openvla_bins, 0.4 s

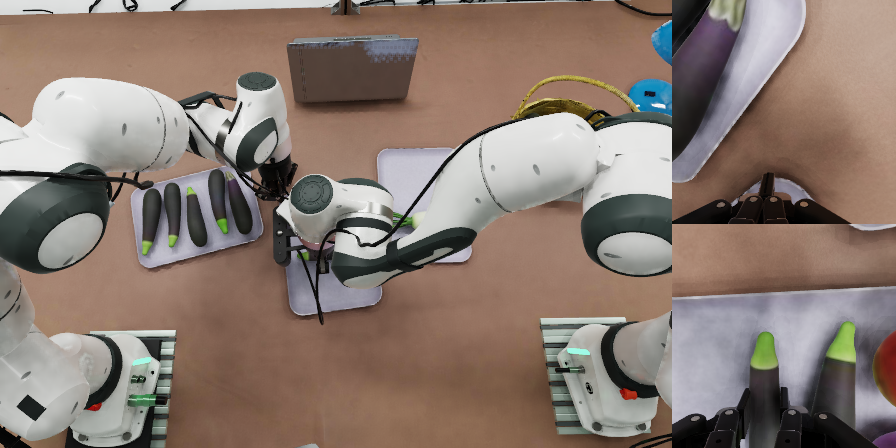R -32 69 1032, 1 33 95, -9 -94 33, 27. L -136 -62 1076, 0 54 84, 58 -68 44, 0. Camera 1025, 0 -32 -95

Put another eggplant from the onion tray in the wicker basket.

129 128 127 128 128 128 0 128 128 128 128 128 128 0
